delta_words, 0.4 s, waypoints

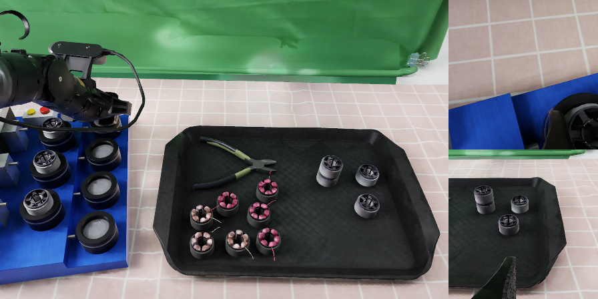R 322 383 158, -2 31 95, 100 0 2, 100. L -209 451 506, 7 79 60, 99 0 -12, 38. Camera 521, 2 73 68, 100 -2 0

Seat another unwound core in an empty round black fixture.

R tipaway 0 L right 10 up 25 near 4 cw 1 open 9
